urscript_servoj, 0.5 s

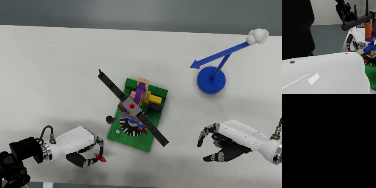R joints 41 -72 50 116 -42 32 -5, 277 -133 248, -43 85 -30, 90 39 -19, 27, tips -42 130 184, -42 176 195, -48 131 147, -67 136 137, -87 143 129. L joints -48 56 4 -98 81 13 -15, 267 141 43, -40 -64 -65, 86 -52 -1, 13, tips 18 116 195, 17 167 199, 28 130 154, 49 134 148, 71 139 144. Camera 195 9 956, 30 2 -96, 6 -100 0
servoj([0.7140, -1.2515, 0.8747, 2.0311, -0.7343, 0.5638, -0.0941]) # right
rq_move(183) # right
set_thumb([-0.042, 0.130, 0.184]) # right
set_index([-0.042, 0.176, 0.195]) # right
set_middle([-0.048, 0.131, 0.147]) # right
set_ring([-0.067, 0.136, 0.137]) # right
set_little([-0.087, 0.143, 0.129]) # right
servoj([-0.8331, 0.9773, 0.0633, -1.7059, 1.4059, 0.2190, -0.2638]) # left
rq_move(222) # left
set_thumb([0.018, 0.116, 0.195]) # left
set_index([0.017, 0.167, 0.199]) # left
set_middle([0.028, 0.130, 0.154]) # left
set_ring([0.049, 0.134, 0.148]) # left
set_little([0.071, 0.139, 0.144]) # left

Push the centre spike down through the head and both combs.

servoj([0.8945, -1.1313, 0.8532, 2.0099, -1.1314, 0.7219, 0.0846]) # right
rq_move(166) # right
servoj([-0.7457, 0.6926, -0.0032, -1.7326, 1.0963, 0.2202, -0.2019]) # left
rq_move(255) # left
set_index([0.017, 0.166, 0.199]) # left
